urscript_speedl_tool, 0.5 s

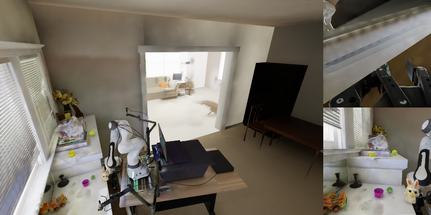R -485 1391 1154, 33 76 -56, 5 -61 -79, 40. Camera 1011, 0 37 93, 100 0 0

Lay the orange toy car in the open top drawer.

speedl(in_tool([-0.002, -0.008, -0.021, 0.02, -0.03, 0.00]), a=5)
rq_move(142)
